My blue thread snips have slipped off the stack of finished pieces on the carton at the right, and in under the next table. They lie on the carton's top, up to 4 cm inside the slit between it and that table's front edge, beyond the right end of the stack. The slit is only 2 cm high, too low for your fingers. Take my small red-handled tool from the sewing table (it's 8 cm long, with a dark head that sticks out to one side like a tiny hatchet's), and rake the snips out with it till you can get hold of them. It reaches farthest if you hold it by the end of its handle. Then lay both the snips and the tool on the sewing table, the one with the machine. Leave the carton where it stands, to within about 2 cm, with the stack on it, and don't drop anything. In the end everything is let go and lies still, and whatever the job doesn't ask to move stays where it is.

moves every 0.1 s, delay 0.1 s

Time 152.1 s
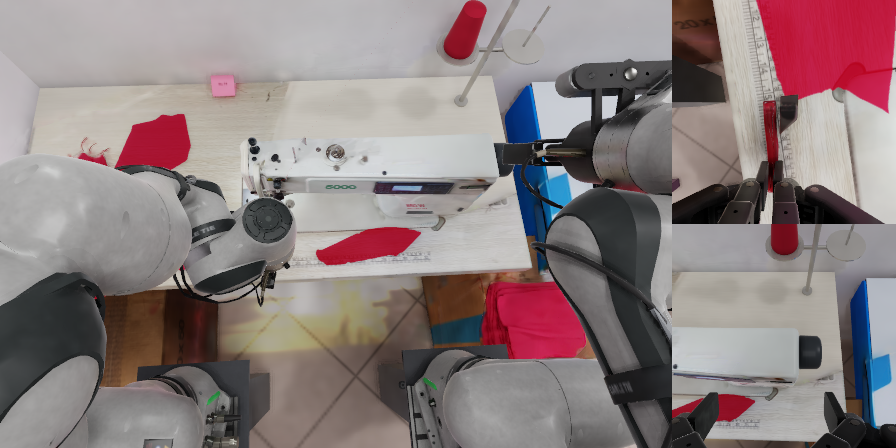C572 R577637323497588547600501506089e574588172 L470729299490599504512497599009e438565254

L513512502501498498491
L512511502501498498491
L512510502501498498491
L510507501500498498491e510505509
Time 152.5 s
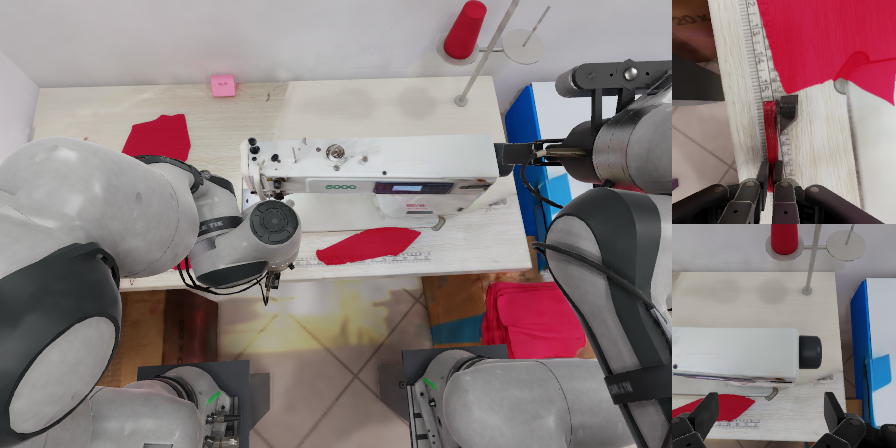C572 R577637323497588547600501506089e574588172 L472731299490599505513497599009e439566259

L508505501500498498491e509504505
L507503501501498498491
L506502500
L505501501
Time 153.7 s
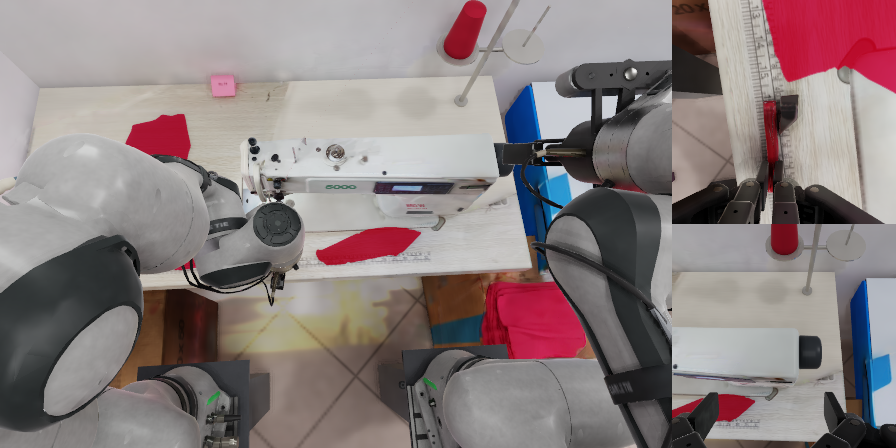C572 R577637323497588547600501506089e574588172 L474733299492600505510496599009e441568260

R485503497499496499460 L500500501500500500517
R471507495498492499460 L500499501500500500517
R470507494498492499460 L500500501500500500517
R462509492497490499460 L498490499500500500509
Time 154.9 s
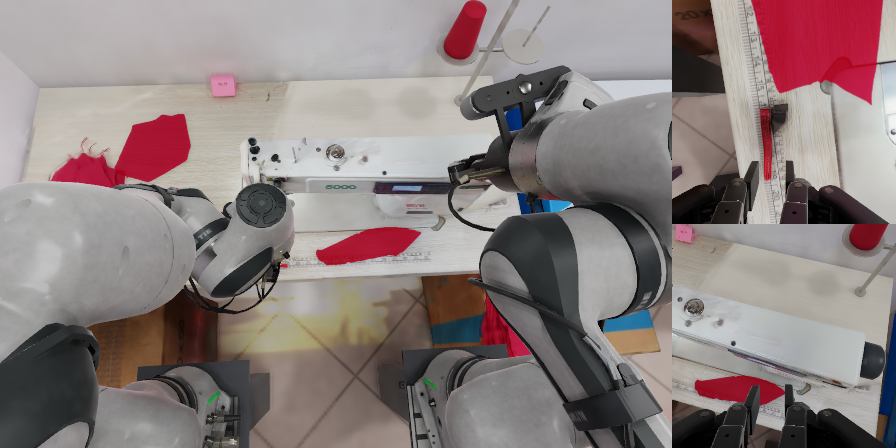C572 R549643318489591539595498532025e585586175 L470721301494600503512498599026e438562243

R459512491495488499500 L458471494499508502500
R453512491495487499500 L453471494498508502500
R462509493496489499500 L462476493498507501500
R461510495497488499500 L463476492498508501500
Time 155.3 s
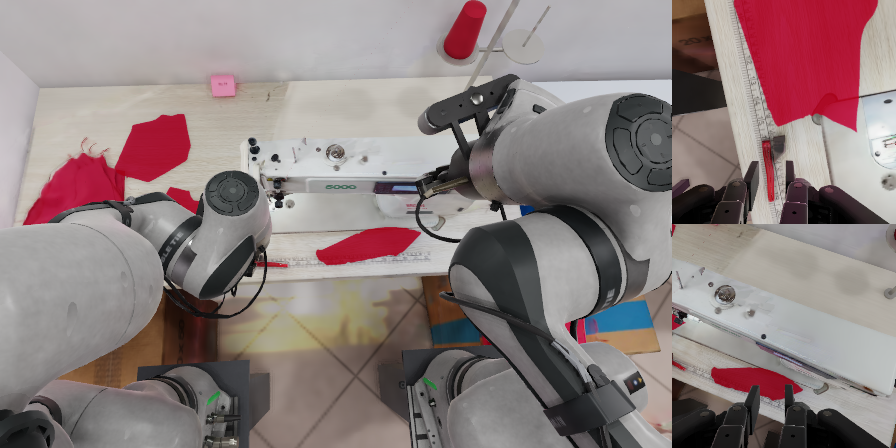C572 R537648315486593534590498543025e588583180 L458713303492600503518498598026e434560231

R459510496497487500500 L464475492497509500500
R453512495497485500500 L461473493497509500500
R461510497497488500500 L469477493497508499500
R460513497497487500500 L469476494498509499500
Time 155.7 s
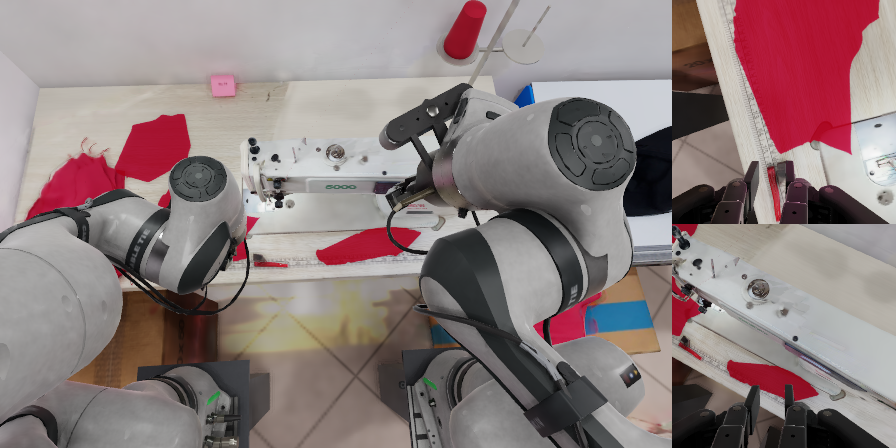C572 R527651313483594530585498553025e590579185 L449707305492600502523500597026e431560223

R459515497497486500500 L467475495498510500500
R454518495497484500500 L463472497498511500500
R462515497498488500500 L468477496498509500500
R462518496498487500500 L468475499498510500500
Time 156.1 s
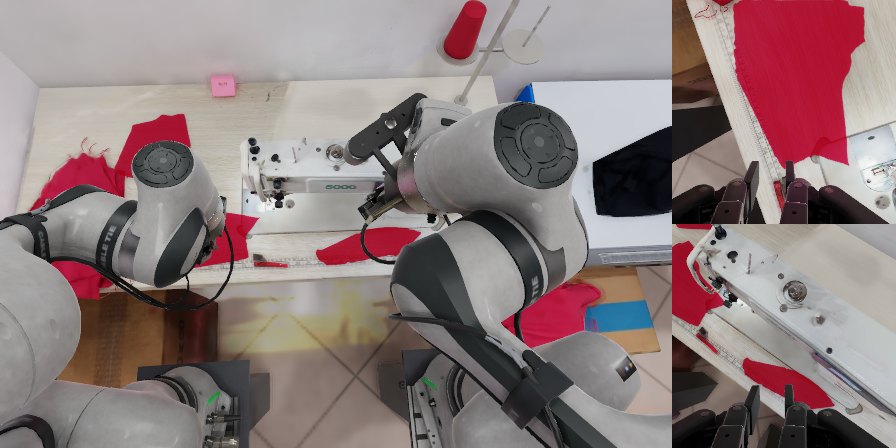C572 R517656311480595526577499563025e591574192 L441701306492600502530501595026e428560215

R462520496498486500500 L468473502499512501500
R458524494498484500500 L465470505499514501500
R466520496498487500500 L471474504499511500500
R466524495498486500500 L471473505499512500500
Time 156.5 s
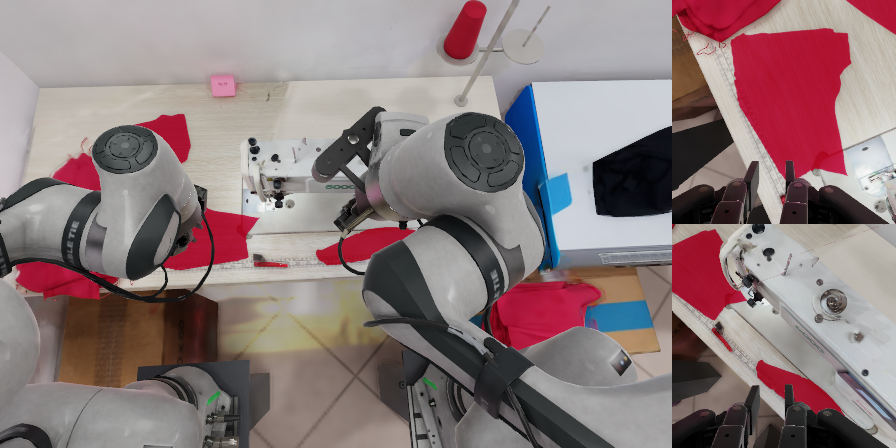C572 R507662309478595522568499573025e590570201 L432694309492600503539500592026e426561209

R466527495499485501500 L471472506499513500500
R463531494499483501500 L468469508499515501500
R471526495499487501500 L475475505498512501500
R473531495499487501500 L474474505498513500500
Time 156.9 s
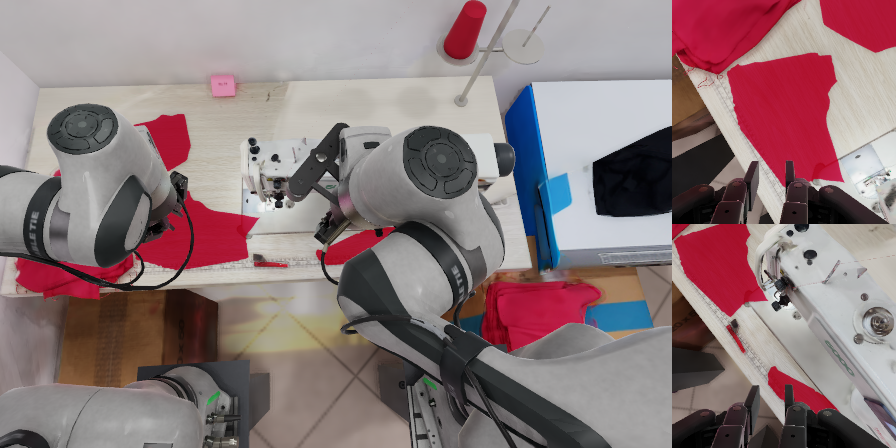C572 R498670306476595518557499582025e587565210 L424687313491599505548499588026e424562206

R473533495499486502500 L473473506498514500500
R471538493499484502500 L469470508499515500500
R477532494499487502500 L475475506499512500500
R479535495500487502500 L478477504499512500500
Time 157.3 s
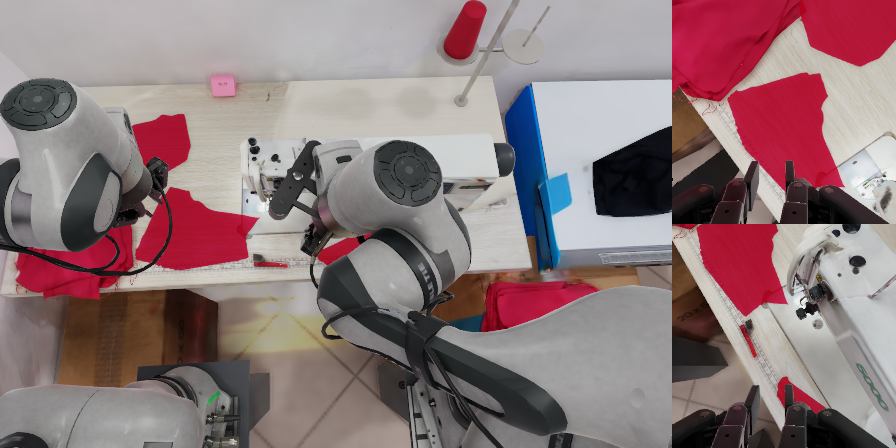C572 R491679304473595514545500589025e581562220 L417679317492599507557499582026e423563204

R479537495501487503500 L480479503498512500500
R477542494501485503500 L479479503498512500500
R482535495501488502500 L484483501498510500500
R484538496501489503500 L490488498498507500500
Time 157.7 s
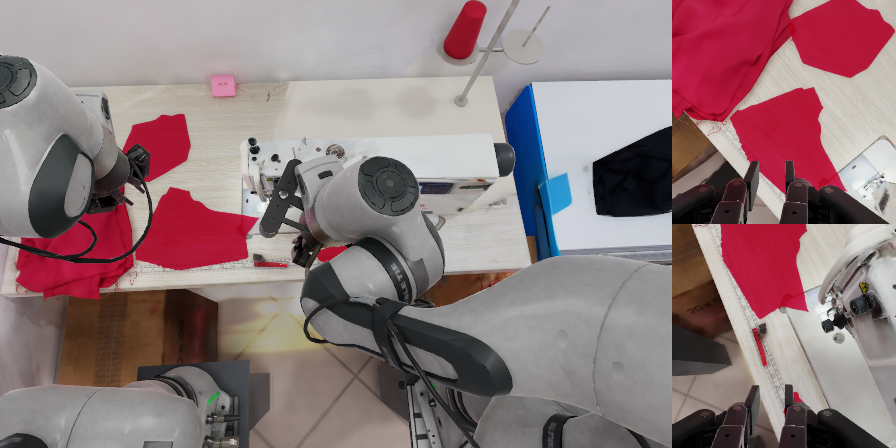C572 R485689302469594511533501594025e574560231 L411674320492599509564499577026e422563204

R485540497501489504500 L495494495498506500500
R484544497502488505500 L498497493497505499500
R488537500502491503500 L499498492497504499500
R490539504504492504500e439507519 L499498492497503499500
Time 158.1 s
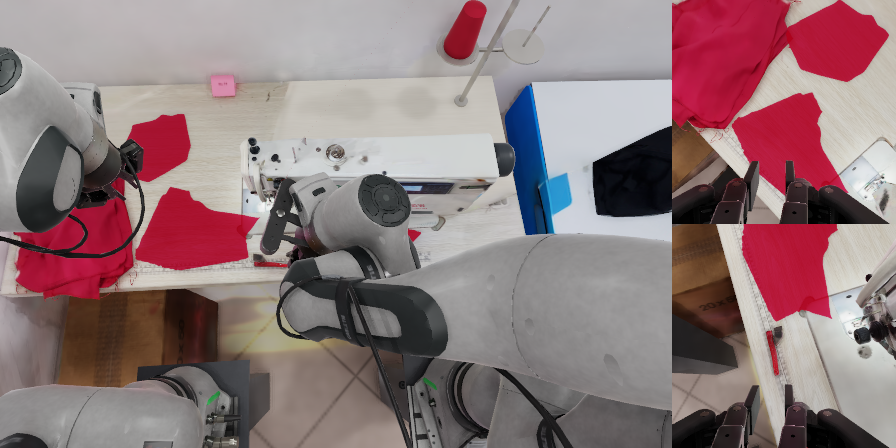C572 R482700298463593506524503597025e565560240 L410673320491599508566499575026e422563203

R491540506504492505500 L500497494498502499500
R491541507505492506500e434513511 L501497496
R491541507505492506500e437515511 L501498498
R490539506504493506500e442516511 L502499499
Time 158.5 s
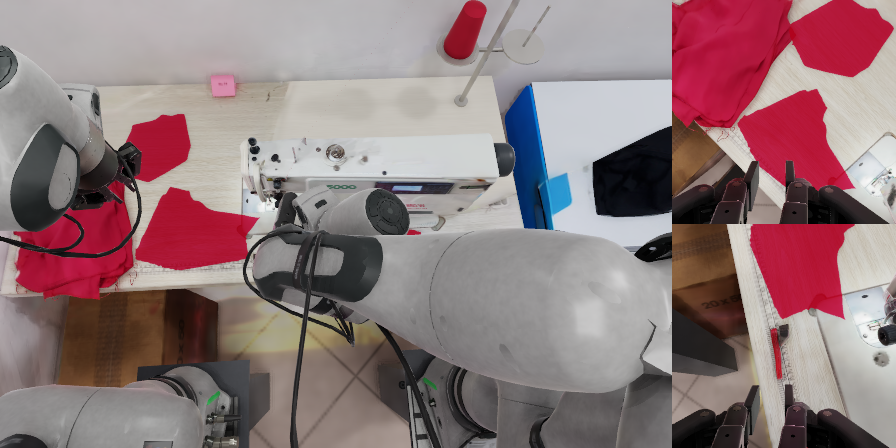C572 R482709298458591505518503598025e552562244 L409672319491599507567501574026e422563203

R490535506504494505500 L502500500
R491528508503495504500 L502501500
R492520508503496503500
R493514507502497503500
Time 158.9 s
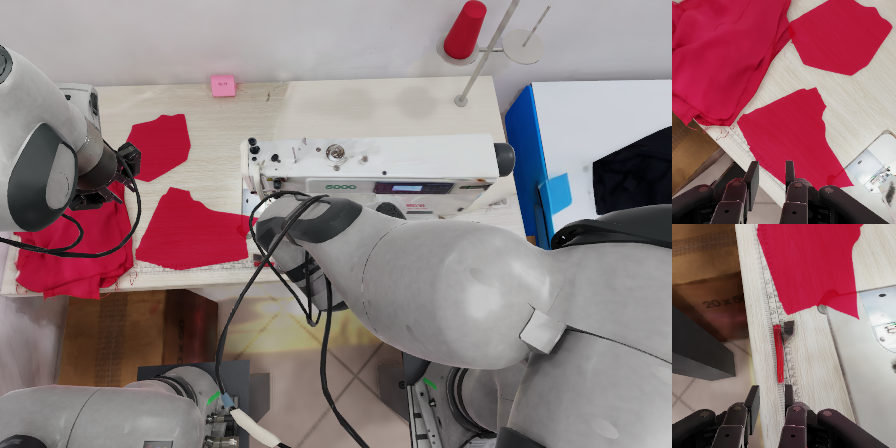C572 R481719297454589504513502599025e541565246 L410672319492599507567500574026e422563202

R493511506502498503500
R494509505502498503500
R495509505502499503500
R496509505502499503500
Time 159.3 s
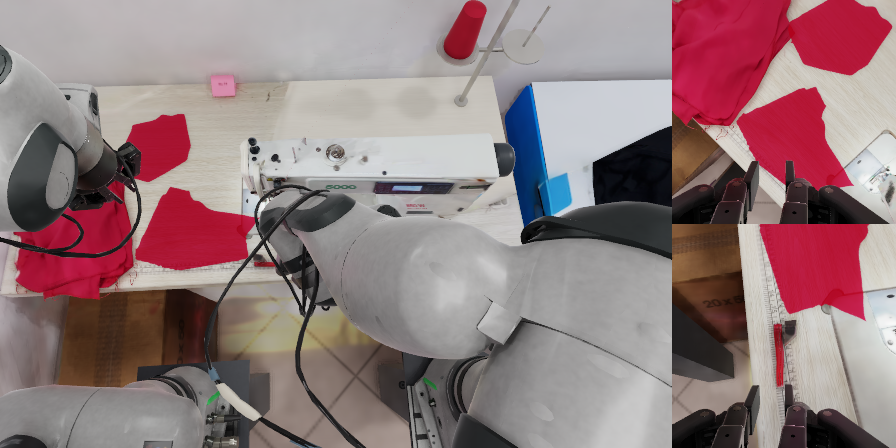C572 R480722297452588504511501599025e537567247 L410672319493599507567500574026e422563202

R497506506502499503500
R497503506
R497501506
R496499506
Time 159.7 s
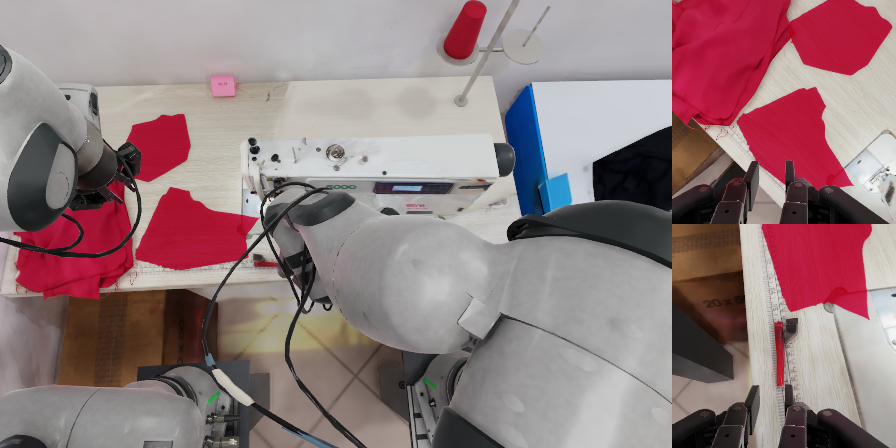C572 R480724297451587504510501600025e535568248 L410672319493599507567500574026e422563202

R496499506
R496499506
R497499505
R499500503
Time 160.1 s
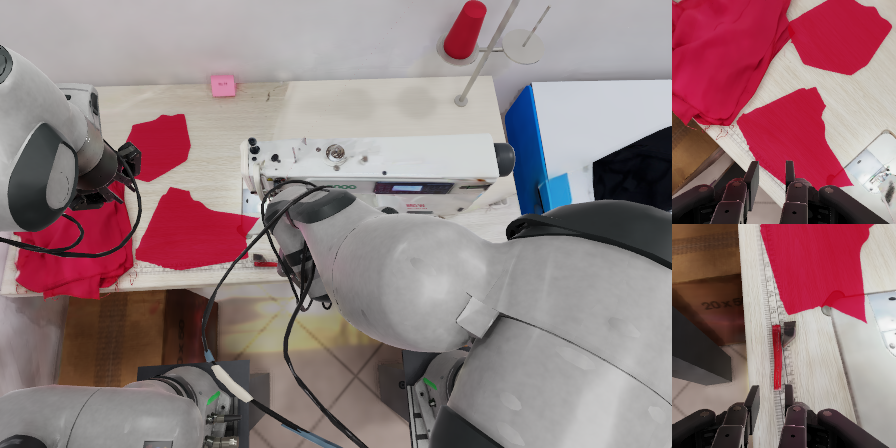C572 R479723298450587505510500600025e535568248 L410672319492599507567500574026e422563202

hold
hold
hold
hold
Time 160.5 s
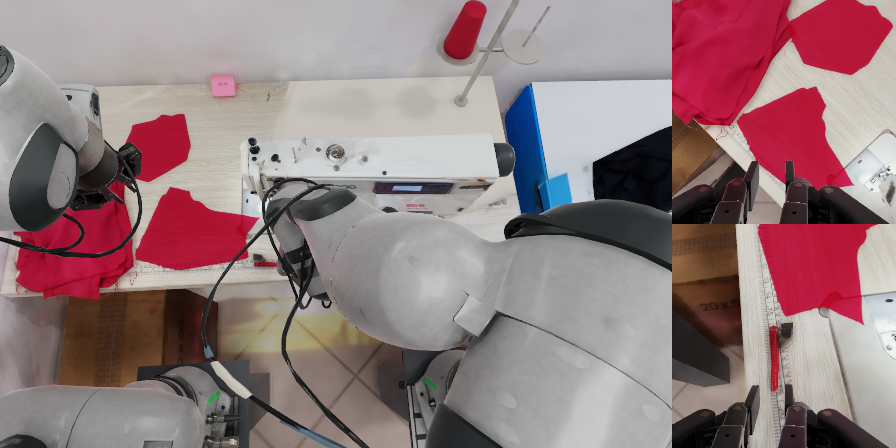C572 R479724299450587505510500600025e534568248 L410672319492599507567500574026e422563203

hold
R497507500
R494513501
R493516501500499499500
R494518501
R494517501
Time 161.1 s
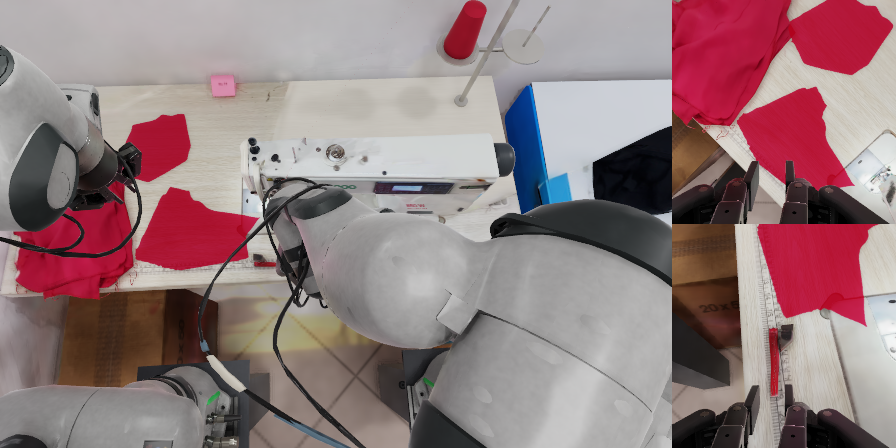C572 R477727299450586505510500600025e530570249 L410672319492599507567500574026e422563203

R494515500500498499500
R495513499
R495512498
R496512498
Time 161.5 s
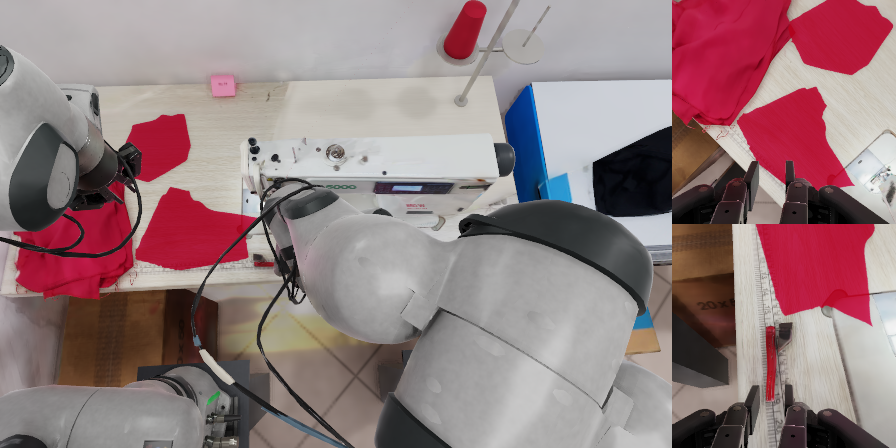C572 R476730300450586504508500600025e527572250 L410672319492599507567500574026e422563203

R496511498
R497508497
R498505497
R498503497
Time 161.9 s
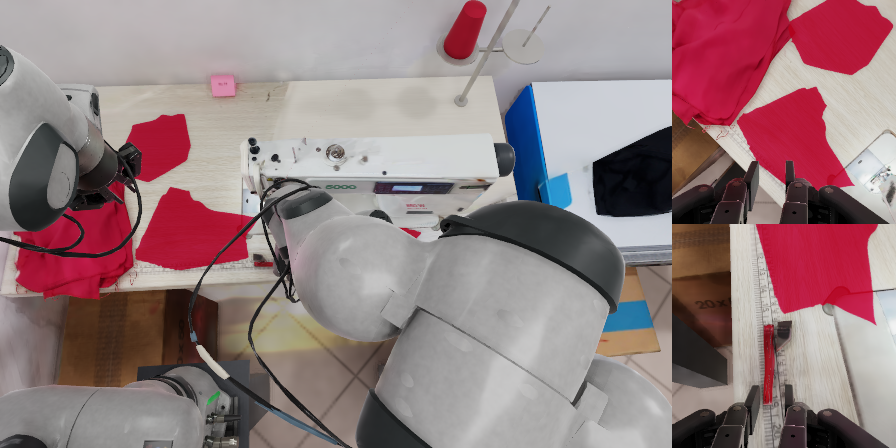C572 R476732300450586504508500600025e524574250 L410672319492599507567500574026e422563203

R498501496
R498501496
R499501496
R500500498
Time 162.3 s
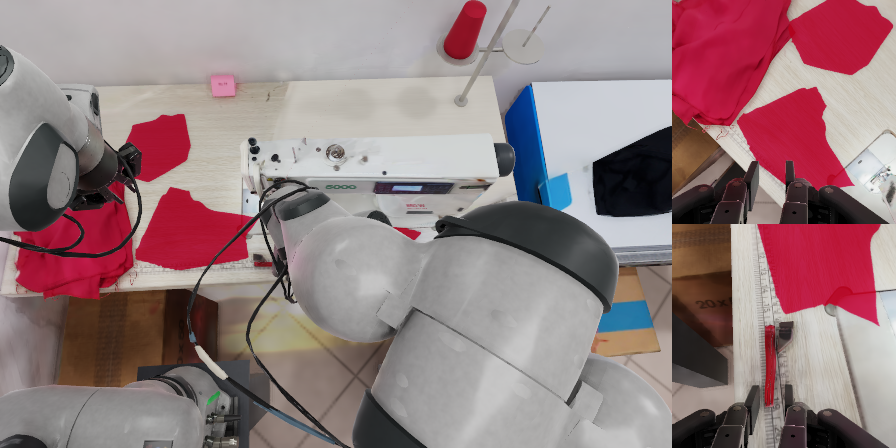C572 R475733299450586504508500600025e524574250 L410672319492599507567500574026e422563203

hold
hold
hold
hold
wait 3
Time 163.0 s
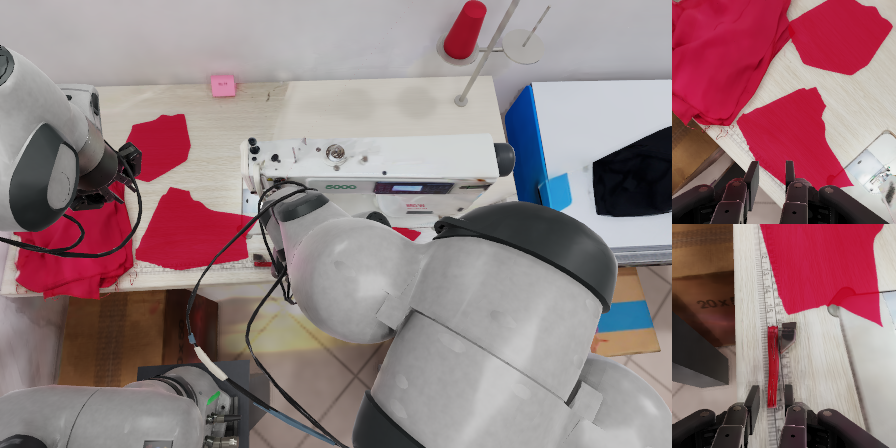C572 R475733299450587504508500600025e524574250 L410673319492599507567500574026e422563203

hold
hold
hold
hold
R500500500499500500474
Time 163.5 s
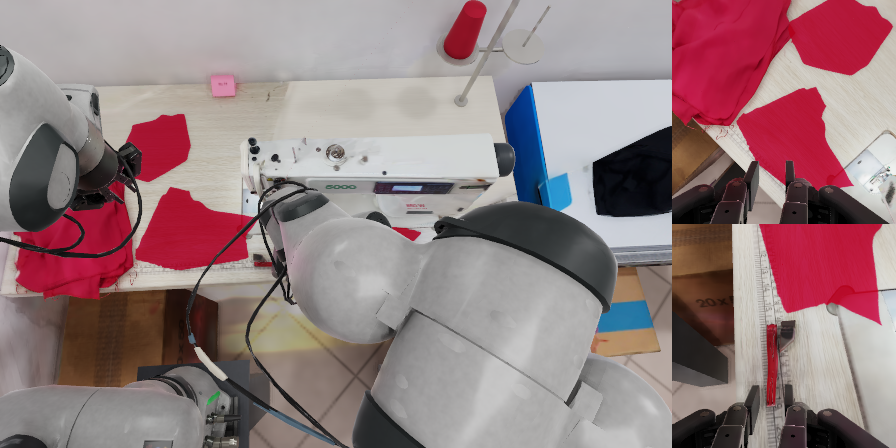C572 R475733299450587504508500600025e524574250 L410673319492599507567500574026e422563203

R500500500499500500474
R500500500499500500476
R499499500500500500487
R499500499500500500493
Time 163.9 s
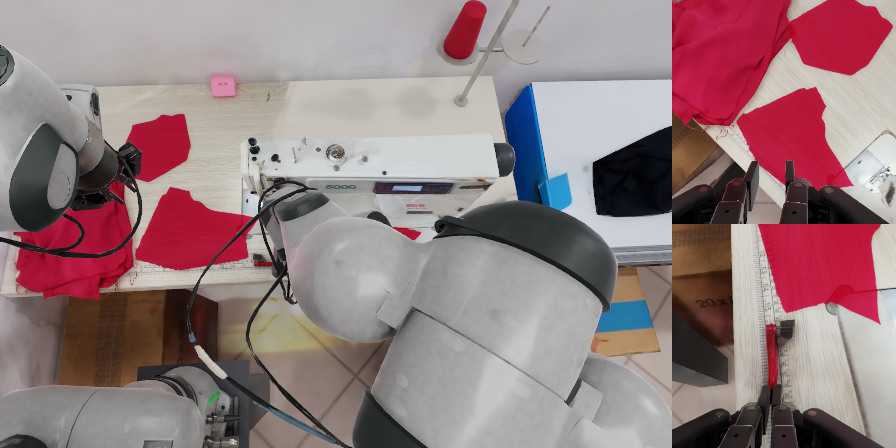C572 R476733299450587504508500600007e524574250 L410673319492599507567500574026e422563203

R499500499500500500493
R500500499500500500493
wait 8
R502482499500502498493
R504465499499505496493
R510443499499508493493
R514425497498509492493
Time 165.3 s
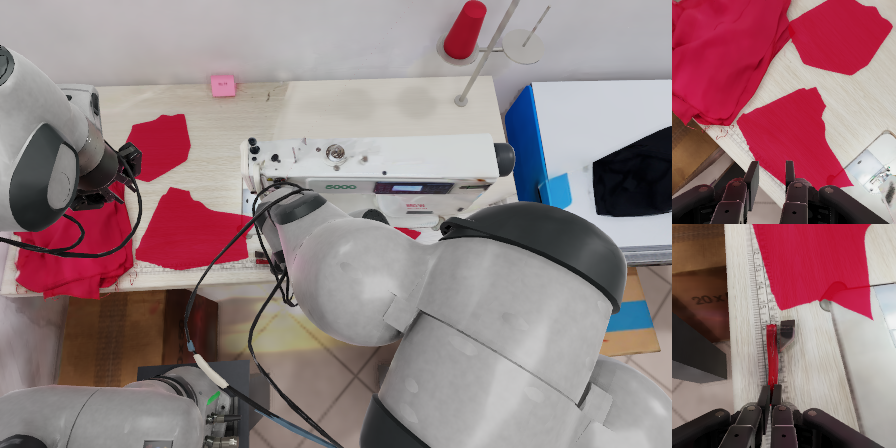C572 R477729301456590506513499599007e529571249 L410673319492599507567500574026e422563203

R522415495498511492493
R520433491497508496493e594466485
R529432490497510495493e612471479
R540430490496514494493e618478461
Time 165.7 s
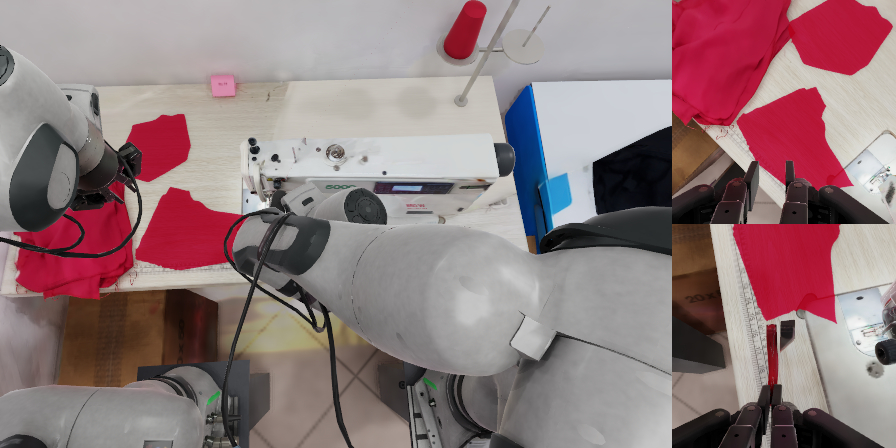C572 R479709303464593508520499598007e548563244 L410673319492599507567500574026e422563203

R551425493496517493493e618486440
R549437494497515493493e600491442
R564433497497519492493e598499422
R560448496498516492493e578502429
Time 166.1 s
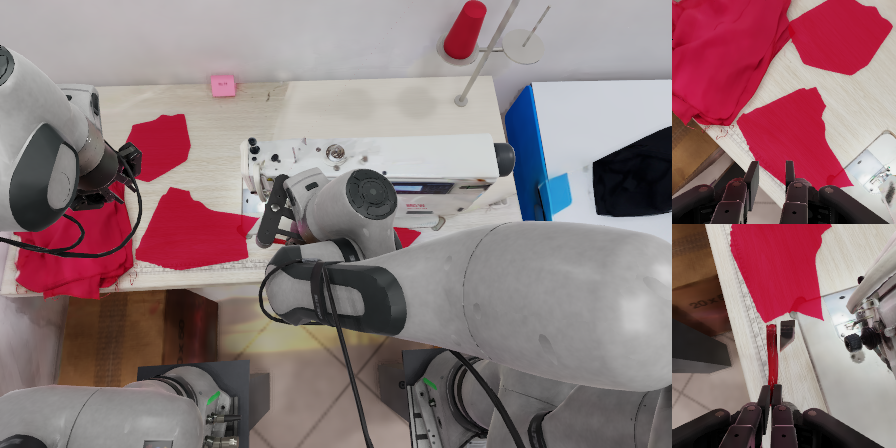C572 R483697304467594508529502596007e565560237 L410673319492599507567500574026e422563203

R569449499499518492493e570511418
R573454498498520494493
R575456499497521494493
R571463499497520495493
